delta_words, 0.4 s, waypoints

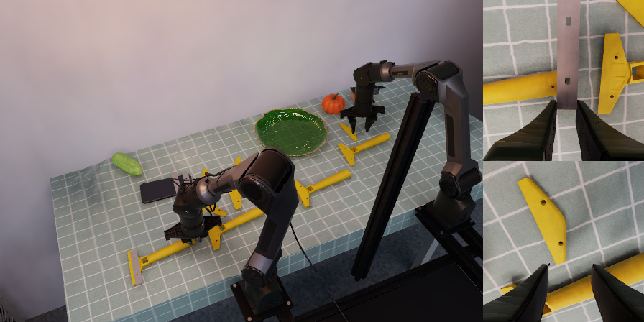R 399 966 1111, 9 100 0, 99 -9 6, 39. L -126 963 662, -3 98 20, 95 -4 30, 17. Camera 1016, 0 71 70, 100 0 0

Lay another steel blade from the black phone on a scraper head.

R left 5 up 1 away 11 tipnear 1 ccw 14 tipleft 3 open 1 L right 17 near 16 tipright 2 close 5
